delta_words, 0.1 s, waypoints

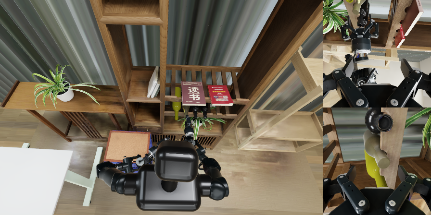R 213 1258 667, -6 16 98, 0 99 -16, 87. L 60 1172 441, 77 2 63, -2 -100 6, 87. Camera 897, 0 85 52, 100 0 0

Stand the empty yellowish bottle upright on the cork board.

R left 8 down 4 near 26 tipright 1 open 1 L tipaway 0 open 1
